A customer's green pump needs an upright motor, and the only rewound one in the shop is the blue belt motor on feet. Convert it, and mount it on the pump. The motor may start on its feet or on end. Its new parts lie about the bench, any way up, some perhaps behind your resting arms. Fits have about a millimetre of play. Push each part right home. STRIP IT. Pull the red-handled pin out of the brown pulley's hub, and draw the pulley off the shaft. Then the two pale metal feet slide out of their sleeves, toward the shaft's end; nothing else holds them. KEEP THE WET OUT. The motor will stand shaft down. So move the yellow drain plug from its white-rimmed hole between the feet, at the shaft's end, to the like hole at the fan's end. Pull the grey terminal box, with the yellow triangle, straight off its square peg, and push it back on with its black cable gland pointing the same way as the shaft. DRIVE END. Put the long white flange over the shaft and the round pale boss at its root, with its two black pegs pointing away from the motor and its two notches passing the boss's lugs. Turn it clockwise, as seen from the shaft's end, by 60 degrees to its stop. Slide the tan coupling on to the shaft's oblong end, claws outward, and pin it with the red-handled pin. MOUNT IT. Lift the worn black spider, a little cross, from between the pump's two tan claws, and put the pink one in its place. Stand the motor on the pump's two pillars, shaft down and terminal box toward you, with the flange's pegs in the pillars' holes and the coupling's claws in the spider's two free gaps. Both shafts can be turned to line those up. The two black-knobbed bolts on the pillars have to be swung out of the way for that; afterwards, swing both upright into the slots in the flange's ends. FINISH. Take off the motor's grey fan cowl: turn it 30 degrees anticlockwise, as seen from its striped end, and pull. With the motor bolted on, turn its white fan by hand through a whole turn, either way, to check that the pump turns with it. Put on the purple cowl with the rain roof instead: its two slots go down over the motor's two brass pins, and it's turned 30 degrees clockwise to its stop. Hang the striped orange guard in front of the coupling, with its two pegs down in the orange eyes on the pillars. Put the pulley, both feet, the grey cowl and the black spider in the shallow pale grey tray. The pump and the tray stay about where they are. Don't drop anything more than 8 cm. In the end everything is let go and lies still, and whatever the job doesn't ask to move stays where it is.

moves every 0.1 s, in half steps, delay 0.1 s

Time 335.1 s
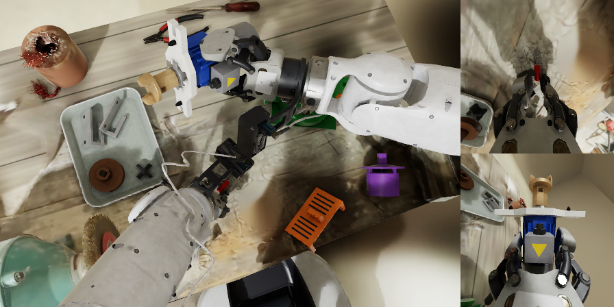C577 R491608307403507525503407537066e622580260 L502672267530591529572499430011e466547205

L500500500500500500490
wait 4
L494474492498490496490
L487446484498482492490
L490448489498472487490
L497468495497466486490
L503484496497466486490
L505486497496468484490
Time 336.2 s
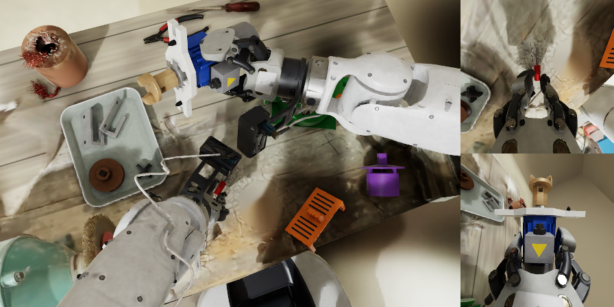C577 R491608307403507525503407537066e622580260 L500663265531589533585490448011e462543198

L505484497496468482490
L504480500496466482490
L504474503496466482490
L504470504497468481490
L503462505497468481490
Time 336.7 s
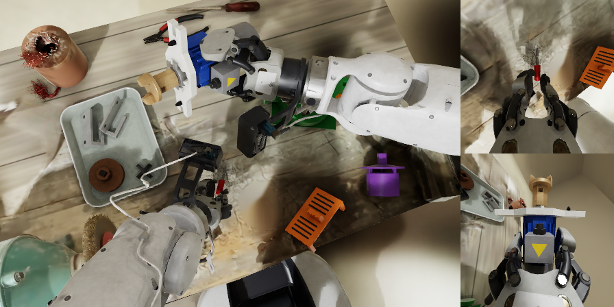C577 R491608307403507525503407537066e622580260 L501659265534586539594474477011e457543193

L501458506497468481490
L500450509499470480490
L499446512498470479490
L498438514498470479490
L496432515500470478490
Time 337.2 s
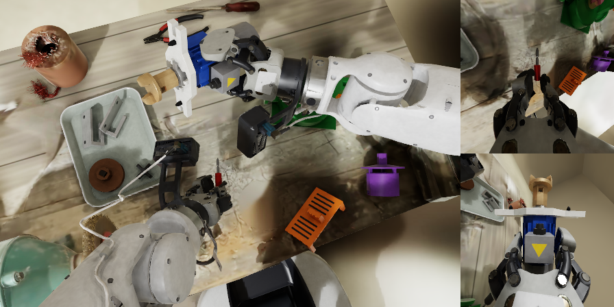C577 R491608307403507525503407537066e622580260 L500648268536581547590457505011e451541185

L496426515499470476490
L495424516499472476490
L495422516501474475490
L491420518503472474490
L490422516504472473490e486498454
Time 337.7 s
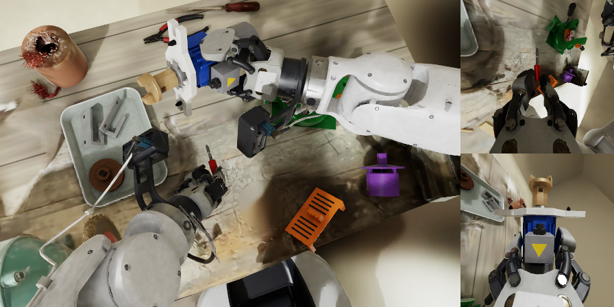C577 R491608307403507525503407537066e622580260 L498630271540573555574439529011e446541173

L489424514504474473490e487500455
L487430511504476473490
L486430512505476470490
L486434507507478470490
L483436506509478469490
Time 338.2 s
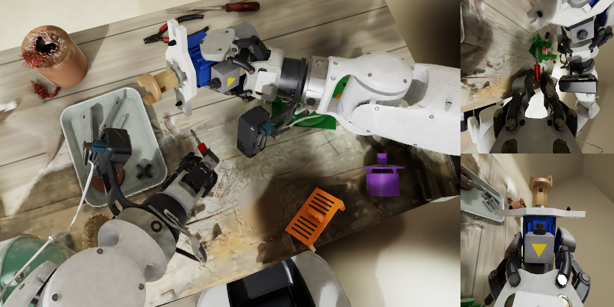C577 R491608307403507525503407537066e622580260 L495613274543561567547422541011e441543162

L484440504511480468490
L483440502511482468490
L483442502511482468490
L483442506512482467490
L489470519507490479490
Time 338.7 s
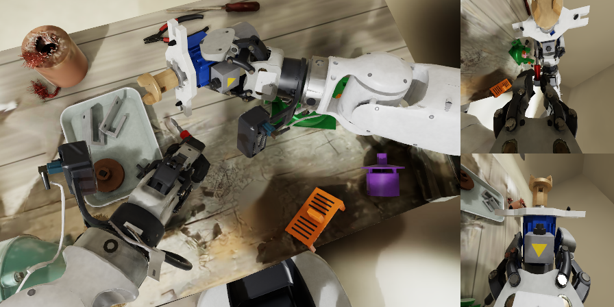C577 R491608307403507525503407537066e622580260 L490598275545542579515409539011e434550153

L496494527504496489490
L498506528
L500506522500500496490
L498502519
L499502516
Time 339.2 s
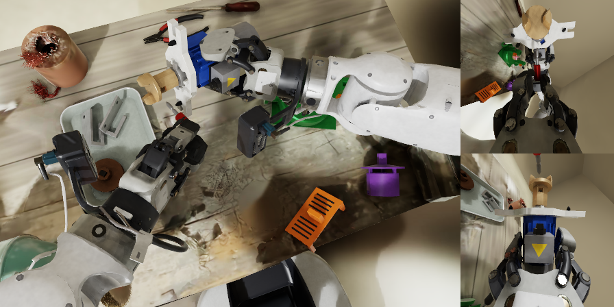C577 R491608307403507525503407537066e622580260 L489596281546535582506407537011e433551156

L499502516501498497490
L501502515
L498502514
L499500512
L498500505
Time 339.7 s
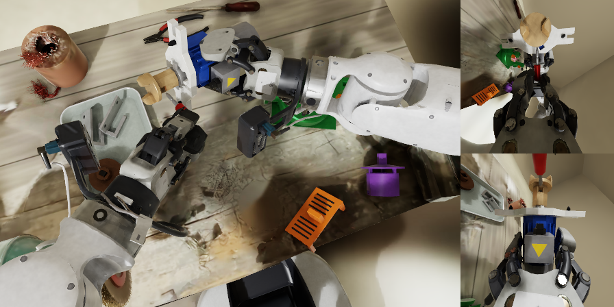C577 R491608307403507525503407537066e622580260 L489597284545535582505407537011e434550160

hold
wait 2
L498498505496494496490
L496498509489490492490
L494500510493494495490
L492502511
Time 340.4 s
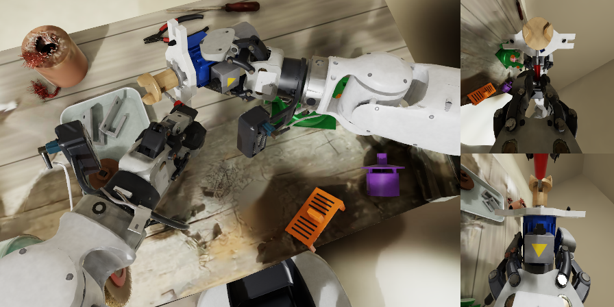C577 R491608307403507525503407537066e622580260 L488597285543537582500409541011e435549161

L494504510
L496502506
hold
hold
hold
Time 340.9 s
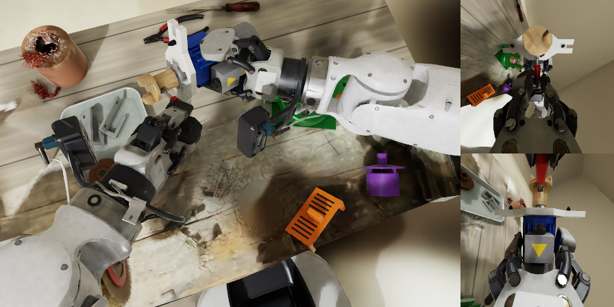C577 R491608307403507525503407537066e622580260 L487597287543537582499409541011e435549162

L496502506
L490504512
L487506513
L488506513498498501490
L490504512
L490504512
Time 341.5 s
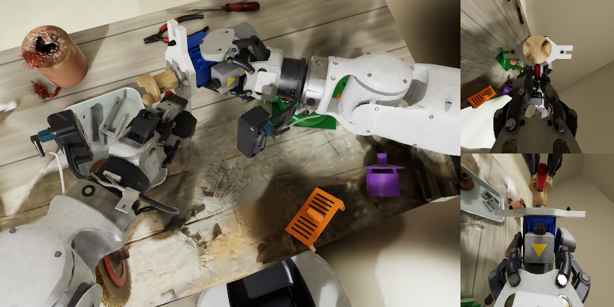C577 R491608307403507525503407537066e622580260 L485598289543537582499409541011e435549164

L489504510497500499490
L489504510
L493502508
L496502504
hold
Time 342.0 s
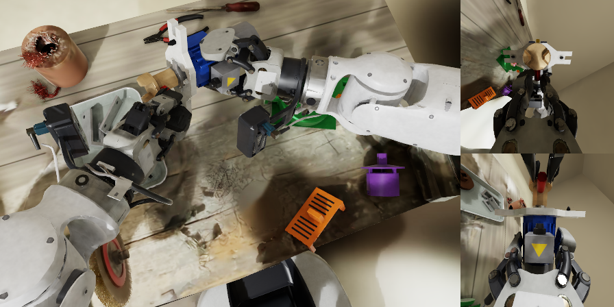C577 R491608307404507525503407537066e622580260 L483599291543538582499409542011e435549166

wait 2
L498500501500500500520
L498500501500500500520
L498502501500500500516
L502502499
hold
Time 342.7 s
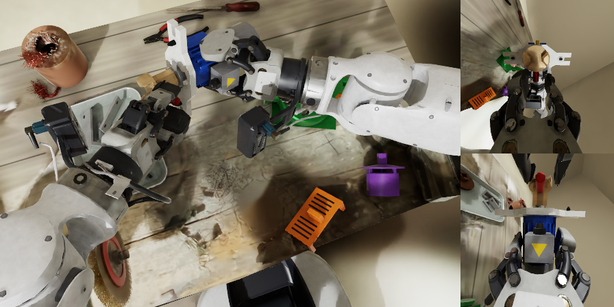C577 R491608307403507525503407537066e622580260 L483599292543538582499409542029e435550165

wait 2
L488490472501500502500
L476478447502502504500
L470468439504502503500
L483486466507510514500
L497506490511516526500
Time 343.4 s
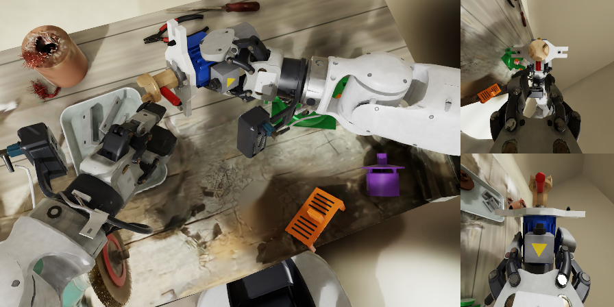C577 R491608307403507525503407537066e622579260 L479596283543539582504409541029e433552156

R516504510510506488490 L505524511511518530500
R531506518520510477490 L510530520511520530500
R538502521521512471490 L512534523511520530513
R538500521522510469490 L512534523511520530513
R537502520522508469490 L513536525511520530508
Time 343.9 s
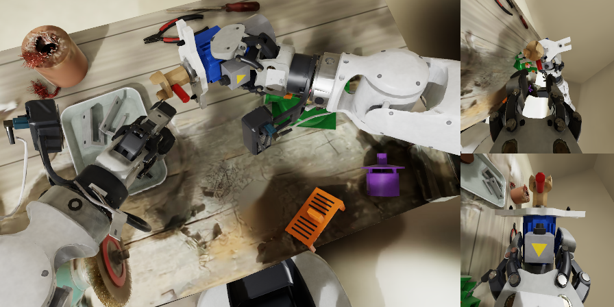C577 R497610310408520533489404526066e624574257 L481601286546542578535410527037e435549162

R538502523522508469490 L513534525513520530500
R539502521521508467490 L514534524513520530500
R539500521521508467490 L513534525513520530500
R538500517521506467490 L513534525513520530500
R538502519521506467490 L511534526513520530500
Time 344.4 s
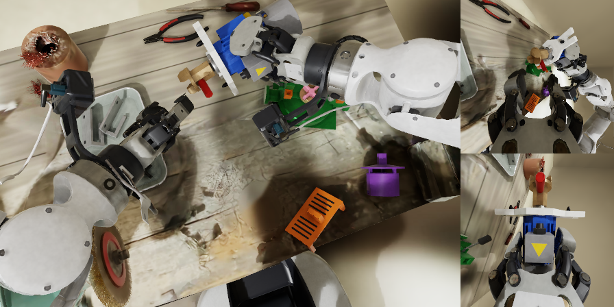C577 R508611316419539544462408510066e626564252 L484609293548546575562422507041e440547173

R539502516519506466490 L513534525513522530500
R541502515519506466490 L512534528512522528500
R542500512521508465490e496474482 L512534528512522528500
R544500512521508465490e496474482 L511532526514522529500
R542500508519506466490 L513532525514522529500
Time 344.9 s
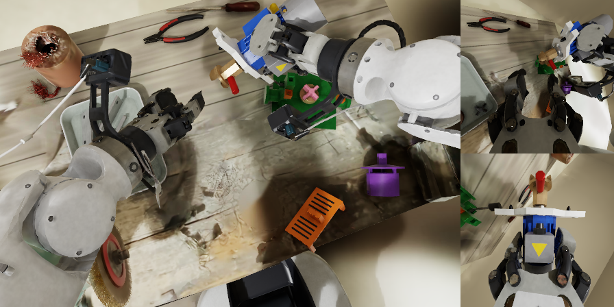C577 R519613319436553556435424499066e624556247 L488617299550550570580442484041e445546185

R544500507518508464490 L511534526513522527500
R547500508518510464490 L511534526513522527500
R547498504518508464490 L511534526513522527500
R548498503518510464490 L511534526513522527500
R548500503517510462490 L511534526515524526500
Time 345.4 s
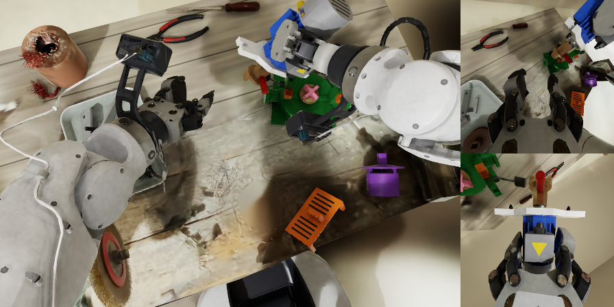C577 R530614320459561567415448495066e620548242 L492625305552554566586467460041e452548195

R547500501515510463490 L511534526514524524500
R549498500515510463490 L511534526514522524500
R552498501514512462490 L511534526515524526500e531518540
R552500501512512462490e441462458 L513534525515524526500
R549510500511512463490e428464455 L505522515507514514500
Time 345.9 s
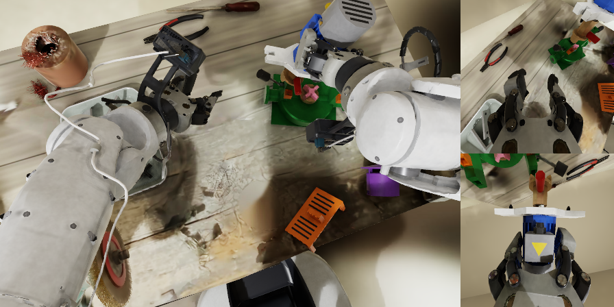C577 R542615319486563577402479499066e612542237 L496633311553557562579494438041e458552204

R553518503512512461490 L500508504
R538530504509508473490 L496500502
R518536504504502487490e453498488
R509536504502500495490e454496485
R512524505504502494490
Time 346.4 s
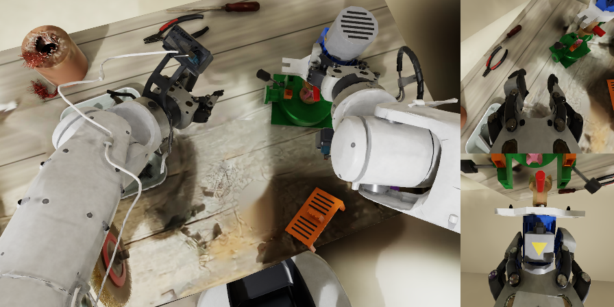C577 R549622318502560580400498504066e599538231 L497635312554558561576498435041e460554207

R513514507504502496490
R509516504
R509516504e470500488
R507514505503502496490e465498484
R510508506504502494490
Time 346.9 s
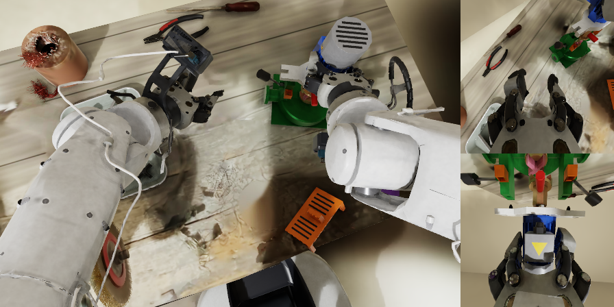C577 R549627318503560580400499504066e594539230 L496635312554558561576498435041e460554207

R511506508
R508508507
R508504507
R507500505e487500493
R507496505e487498493
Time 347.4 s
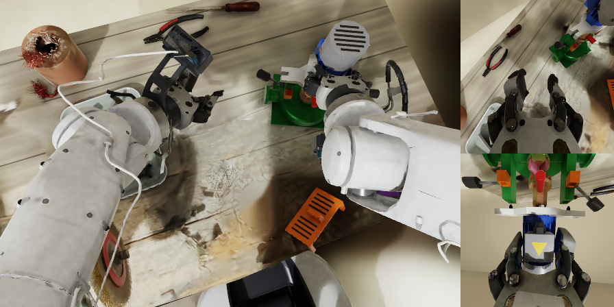C577 R550629318504560580400500504066e591539229 L496635312554558561576498435041e460554207

R507494505
R508494507
R508496507
R506494508
R505494506
R505494506
R505494506
R505494506
R506494508
R505496506
R504496504
